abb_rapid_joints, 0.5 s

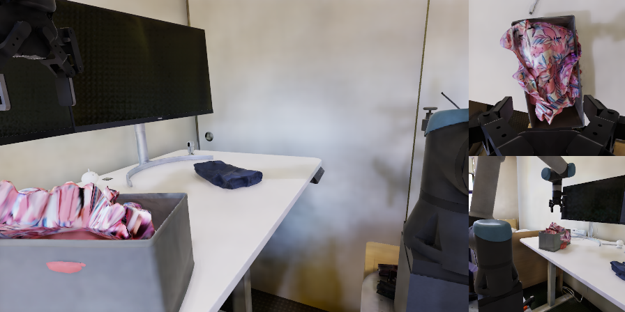R joints -162 -76 86 -99 -90 5, 513 312 283, 0 0 -100, 24 -97 0, 85. Camera 144 518 284, 43 -87 -23, -90 -43 -5
MoveAbsJ [-161.7,-76.4,85.8,-99.2,-89.9,4.5], vmax, fine, tool0;
g_MoveTo 84.9;

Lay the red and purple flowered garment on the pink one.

MoveAbsJ [-161.7,-76.7,85.8,-99.2,-89.9,4.5], vmax, fine, tool0;
g_MoveTo 85.0;
